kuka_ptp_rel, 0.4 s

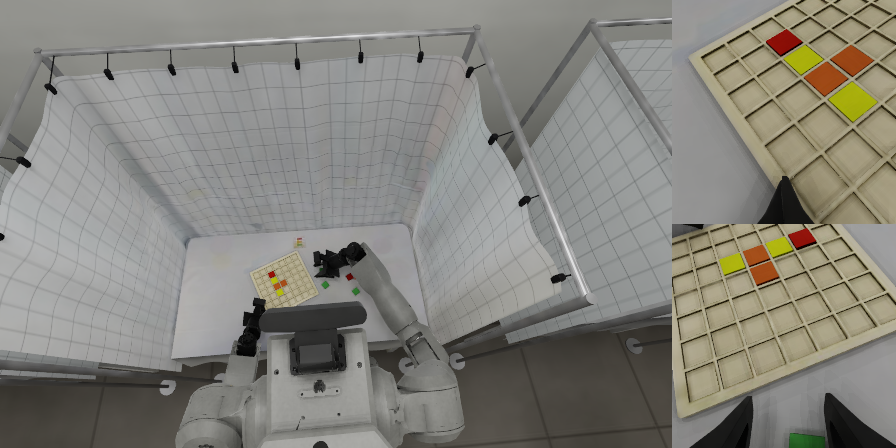R joints -10 -19 28 88 15 -17 72, 482 19 41, -7 76 -64, 100 3 -8, 43. L joints -39 14 -1 -118 -1 26 7, 358 239 19, 78 -13 -62, -24 -96 -11, 0. Camera 37 -30 1355, 44 -3 -90, -7 -100 0

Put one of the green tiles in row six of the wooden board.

R: PTP_REL {A1 1.02, A2 -0.11, A3 -2.08, A4 -0.83, A5 -1.39, A6 0.37, A7 -0.93}
R: GRIP(44.6)
